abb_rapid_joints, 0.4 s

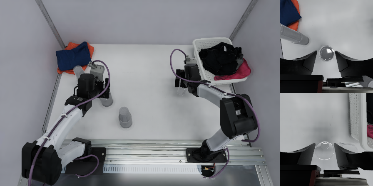R joints 15 94 53 -3 12 10, 402 -226 91, 72 -2 -69, -1 -100 2, 76. L joints -13 60 40 -14 -1 0, 310 238 157, 79 -18 -58, -22 -97 0, 67. Camera -150 36 951, 48 0 -88, 1 -100 0
T_ROB_R: MoveAbsJ [15.5,94.5,53.1,-3.2,12.1,10.5], vmax, fine, tool0;
T_ROB_R: g_MoveTo 75.7;
T_ROB_L: MoveAbsJ [-13.3,60.3,39.7,-14.3,-1.2,0.1], vmax, fine, tool0;
T_ROB_L: g_MoveTo 67.0;

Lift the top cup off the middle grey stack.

T_ROB_R: MoveAbsJ [15.7,91.7,56.7,-11.3,11.0,10.5], vmax, fine, tool0;
T_ROB_R: g_MoveTo 76.4;
T_ROB_L: MoveAbsJ [-13.7,60.9,39.8,-14.2,-1.4,-0.3], vmax, fine, tool0;
T_ROB_L: g_MoveTo 58.2;
